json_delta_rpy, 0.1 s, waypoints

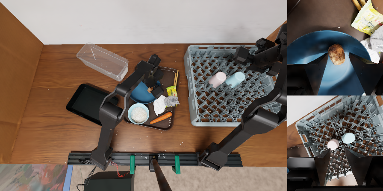R 421 -432 229, 29 2 -96, -39 -91 -14, 39. L 393 2 39, 2 -20 -98, -82 -57 10, 55. Camera 63 38 798, 35 2 -94, 0 -100 -2

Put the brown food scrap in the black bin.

{"right": {"position": {"x": 0.5, "y": -0.3, "z": -0.4}, "rotation": {"roll": 0.3, "pitch": -0.1, "yaw": 0.2}, "grip": 0.47}, "left": {"position": {"x": 0.0, "y": 0.0, "z": -8.0}, "rotation": {"roll": 0.1, "pitch": 0.1, "yaw": 0.1}, "grip": 0.67}}
